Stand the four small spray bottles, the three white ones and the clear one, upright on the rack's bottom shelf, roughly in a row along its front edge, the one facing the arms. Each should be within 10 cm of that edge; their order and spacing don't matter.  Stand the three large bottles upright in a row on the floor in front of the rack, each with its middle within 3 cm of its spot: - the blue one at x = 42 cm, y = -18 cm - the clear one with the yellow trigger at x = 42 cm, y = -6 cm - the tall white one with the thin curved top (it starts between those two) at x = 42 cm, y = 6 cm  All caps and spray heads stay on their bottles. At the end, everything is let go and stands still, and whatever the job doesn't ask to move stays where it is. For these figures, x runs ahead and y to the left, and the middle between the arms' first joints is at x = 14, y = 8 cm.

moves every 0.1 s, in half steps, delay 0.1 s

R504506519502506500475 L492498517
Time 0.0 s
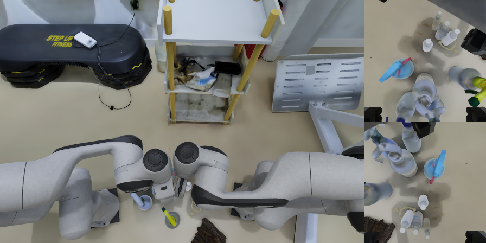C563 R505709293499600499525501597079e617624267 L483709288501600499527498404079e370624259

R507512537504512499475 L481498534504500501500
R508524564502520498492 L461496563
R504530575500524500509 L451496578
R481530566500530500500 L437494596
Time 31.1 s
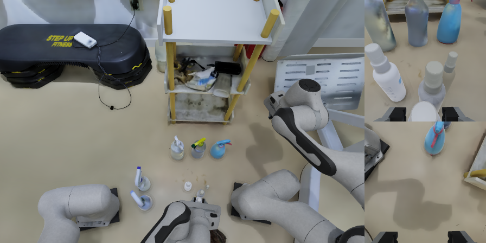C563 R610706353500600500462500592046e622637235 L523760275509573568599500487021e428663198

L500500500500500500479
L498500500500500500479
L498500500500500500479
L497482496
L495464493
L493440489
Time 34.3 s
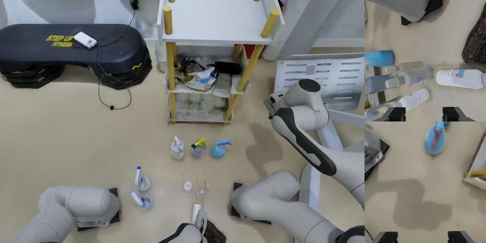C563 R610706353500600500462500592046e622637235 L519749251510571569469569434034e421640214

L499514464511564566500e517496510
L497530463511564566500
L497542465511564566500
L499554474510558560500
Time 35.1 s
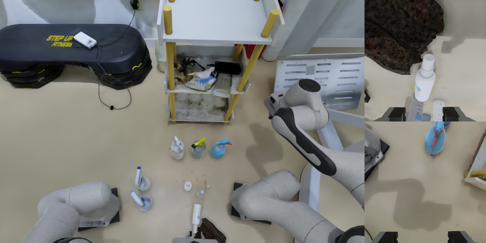C563 R610706353500600500462500592046e622637235 L518765237510570571401505509034e432643215

L501516496502510512500
L500506500503504506500
hold
hold
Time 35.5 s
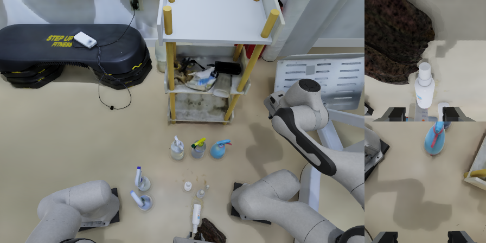C563 R610706353500600500462500592046e622637235 L519767237510570571401500513034e433644215

hold
hold
hold
hold
hold
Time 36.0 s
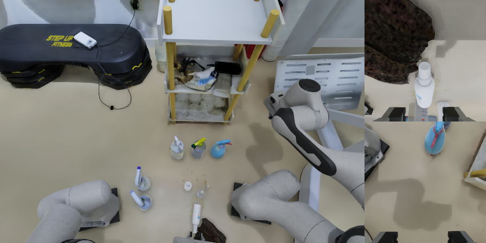C563 R610706353500600500462500592046e622637235 L519767237509569572401500513034e434645214

hold
L500516512
L503530523500502500500
L504542531
L504540529
L503534521
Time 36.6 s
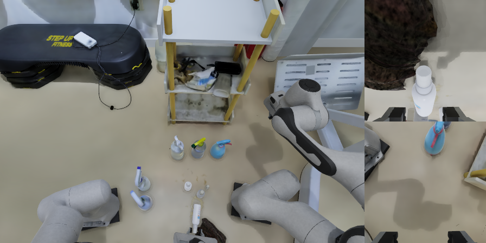C563 R610706353500600500462500592046e622637235 L519774242510569572401500514034e436649212

L502530512
L503526506
L503524504
L501520504
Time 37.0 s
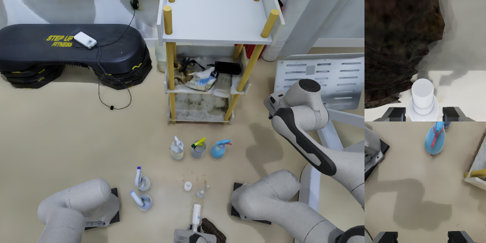C563 R610706353500600500462500592046e622637235 L519779244510569572401500514034e439653211

L501518504
L502508500498500500466
L502502498498500500466
L500500500498500500480
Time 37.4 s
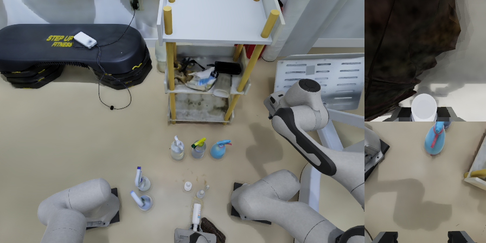C563 R610706353500600500462500592046e622637235 L520782245510569572401500514021e440655210

L500500500498500500480
L498500500500500500480
L498478500
L498454500
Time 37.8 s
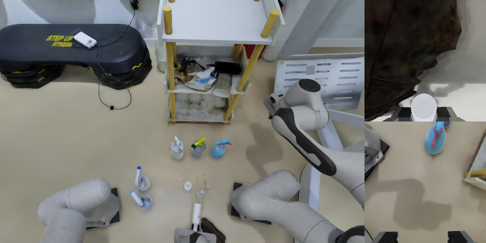C563 R610706353500600500462500592046e622637235 L520781245510569571401500514021e440654211

L500424502499494494490
L499412506498488488490
L497432510497474473490e455466506
L495452509495462461490e457486488
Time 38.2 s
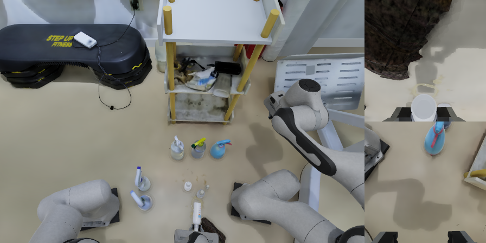C563 R610706353500600500462500592046e622637235 L520765246509570570401511502021e434645214

L495466509495450449490
L496462512492442438490
L498458518492438436490
L496460516492438436490
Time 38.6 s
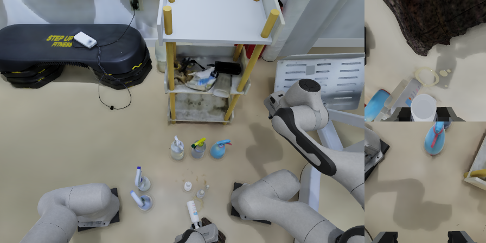C563 R610706353500600500462500592046e622637235 L519759248509571570418545465021e427644212

L496462514492438436490
L496464514492440436490
L495468520492438438490
L497472524492438438490
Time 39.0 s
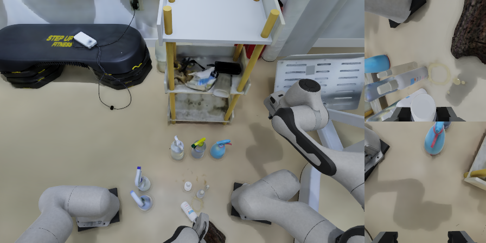C563 R610706353500600500462500592046e622637235 L519751251509571570473569433021e419645208

L499478524492438438490
L497480524492438436490e465542459
L495482524492438436490e467546459
L497480524492438436490
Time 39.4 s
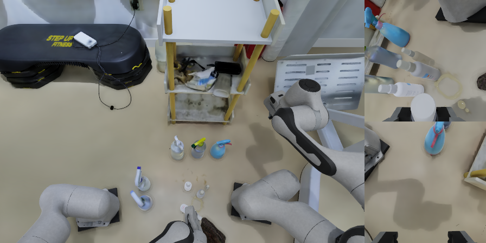C563 R610706353500600500462500592046e622637235 L518747257509571569548558434021e413652201

L497482524492438438490
L499480526492438440490
L497482520493446447490
L498484514494454455490
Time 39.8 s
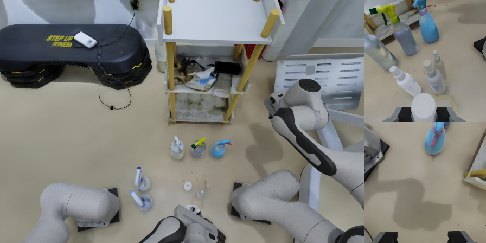C563 R610706353500600500462500592046e622637235 L518744262509572569588527460021e410659196

L496488512495464465490
L498490512497472473490
L499492506498484484490
L500494502499492492490
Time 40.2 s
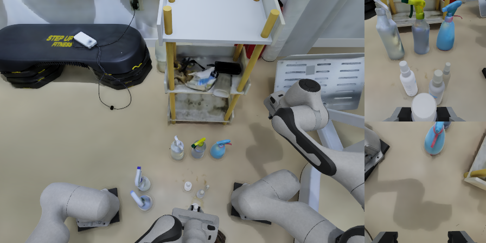C563 R610706353500600500462500592046e622637235 L517742264509572569599503484021e408664193

L500494500
L500494500
L500496500
L500496498
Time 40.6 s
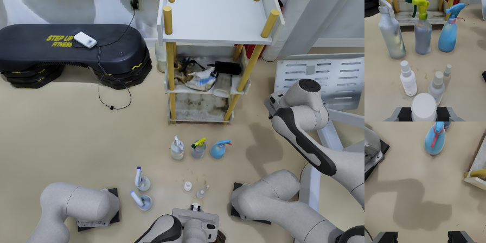C563 R610706353500600500462500592046e622637235 L517742265509572569599500486021e408665193

L500496498
hold
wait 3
L500476500500496500490
L500454500500492500490
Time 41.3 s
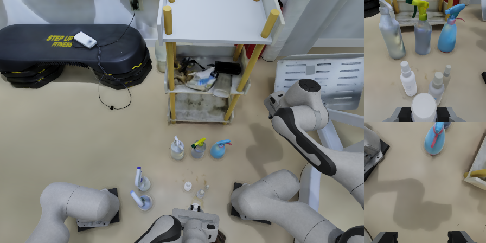C563 R610706353500600500462500592046e622637235 L517741265509572569599500487021e407664193

L497414506500488500490
L496396514500484500490
L494390548502482500490
L492400574502482502490
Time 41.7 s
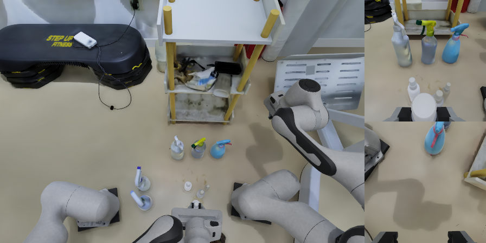C563 R610706353500600500462500592046e622637235 L517723267503572569600499496021e405662194

L490428608500484502490
L490446620500488502490
L490460624500488500490
L490460622500488500490
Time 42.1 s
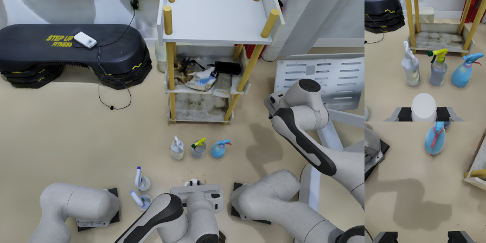C563 R610706353500600500462500592046e622637235 L514708289494572569600500508021e413658197

L492460622500490500490
L494462624500490500490
L493472628500486500490
L495478626500484502490
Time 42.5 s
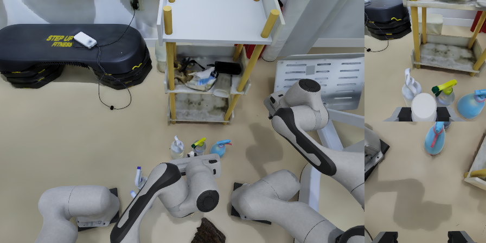C563 R610706353500600500462500592046e622637235 L511700316488572568598499518021e426653204

L499486629500484502490
L501492629500482500490
L499504631500482500490
L501512629502482500490
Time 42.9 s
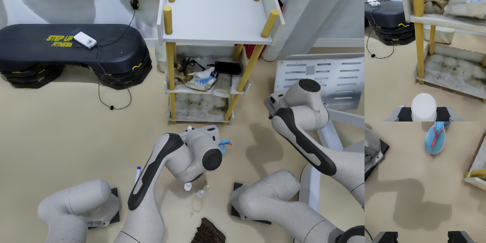C563 R610706353500600500462500592046e622637235 L509697343479572566595500531021e444650218

L503538615500484500490
L504558603500486500490
L505582583500488500490
L507590571500492500490
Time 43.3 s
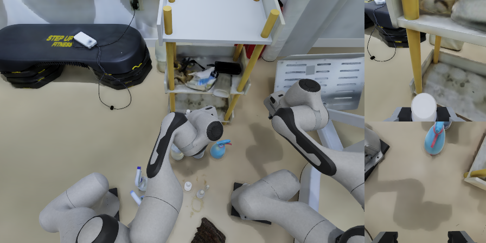C563 R610706353500600500462500592046e622637235 L508708368470572562590500543021e461653236

L505594565502492500490
L505592565502492498490
L501588569500494498490
L499586568500494498490
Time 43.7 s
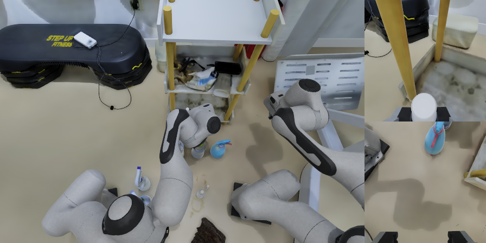C563 R610706353500600500462500592046e622637235 L508725380467572561588501547021e470660248

L485570569
L479558566
L476546555
L480540548
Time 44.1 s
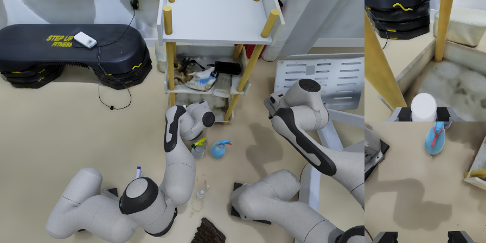C563 R610706353500600500462500592046e622637235 L503741395465572560587500550021e477668261

L490532529
L496524518e511526511
L501510504e506518499
hold
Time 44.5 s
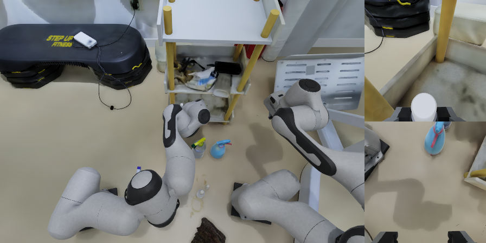C563 R610706353500600500462500592046e622637235 L501746400465572561587500549021e478671266

hold
hold
hold
hold
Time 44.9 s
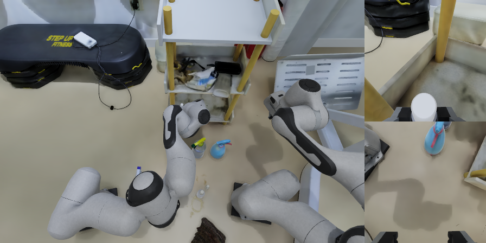C563 R610706353500600500462500592046e622637235 L501746400465572561587500549021e479673265

hold
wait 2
L500502500500500500515
L500500500500500500515
L500500500500500500515
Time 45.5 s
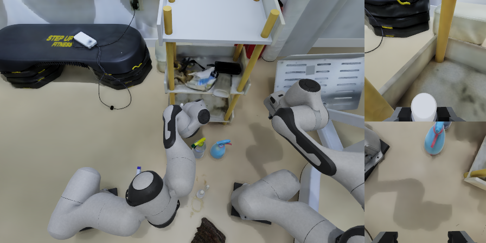C563 R610706353500600500462500592046e622637235 L501746399466572561587500549033e479672265

hold
hold
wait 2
L510486485
L518472468
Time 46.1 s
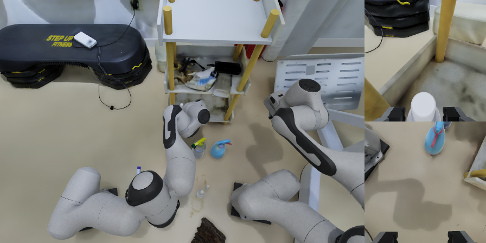C563 R610706353500600500462500592046e622637235 L502745399466572561587500549035e478671263

L532446440
L536432424
L544428411498508500500
L547430407498514500500
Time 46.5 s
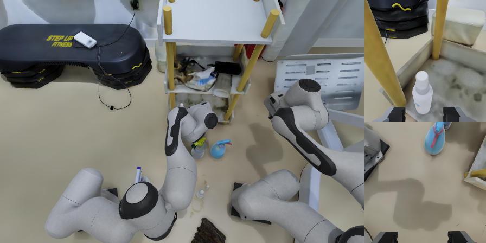C563 R610706353500600500462500592046e622637235 L509735387467572561588500548035e475667254

L545436401498522500511e459466416
L546440395500528500511e453468415
L546454385498532500508
L540464380498530500500
